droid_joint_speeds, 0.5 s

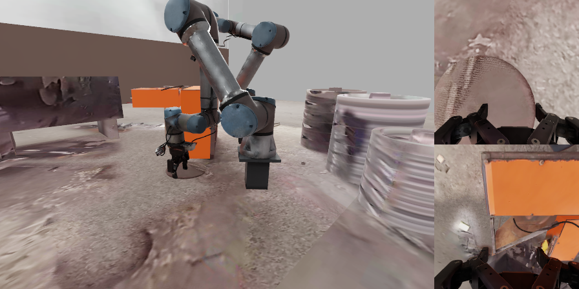R joints 44 -127 111 -94 -70 -42, 371 -384 562, 47 1 -88, 0 100 1, 88. L joints 59 -55 145 -181 -95 -10, 355 238 5, -3 -8 -100, 34 94 -9, 88. Camera 128 1172 453, 5 -95 -30, -100 -5 0

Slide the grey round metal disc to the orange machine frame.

[0.00, 0.00, 0.00, 0.00, 0.00, 0.00, 0.00, -0.06, 0.00, 0.01, -0.01, 0.00, -0.06, 0.00]
